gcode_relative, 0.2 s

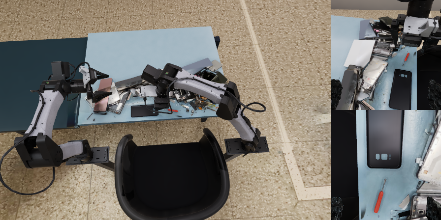R 222 29 125, 1 20 -98, 100 2 2, 84. L 256 246 247, 19 -92 -34, -98 -21 0, 88. Camera -195 14 1026, 38 -1 -93, -6 -100 -1

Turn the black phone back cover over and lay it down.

M2
